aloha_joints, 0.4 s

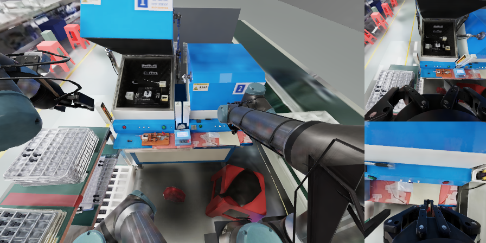R joints -87 -102 -114 -55 90 -181, 510 -357 87, 0 0 -100, 6 -100 0, 13. L joints -44 -53 -110 -85 70 -139, 374 316 423, 49 2 -87, 2 -100 -1, 88. Camera 33 -10 750, 65 -4 -76, -4 -100 2
[-0.764, -0.927, -1.925, -1.480, 1.226, -2.419, 1.00, -1.519, -1.773, -1.987, -0.954, 1.571, -3.151, 0.15]

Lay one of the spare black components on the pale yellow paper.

[-0.764, -0.927, -1.925, -1.480, 1.226, -2.419, 1.00, -1.459, -1.796, -2.036, -0.880, 1.572, -3.091, 0.00]
